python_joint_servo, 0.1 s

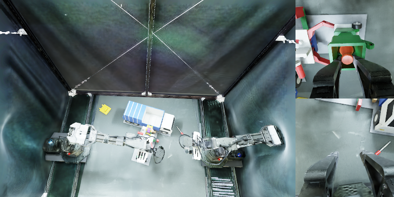R joints 8 -47 52 -10 55 16, -6 -240 192, 7 50 -86, 100 -8 3, 36. L joints -4 23 -9 0 75 8, -27 14 127, 1 -2 -100, -97 23 -1, 19. Camera -218 11 1257, 44 -2 -90, 3 -100 3
right.servo_j([0.138, -0.816, 0.905, -0.171, 0.963, 0.286])
right.gripper.move(0.036)
left.servo_j([-0.072, 0.396, -0.162, 0.008, 1.315, 0.142])
left.gripper.move(0.019)

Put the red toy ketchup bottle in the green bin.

right.gripper.move(0.035)
left.gripper.move(0.031)
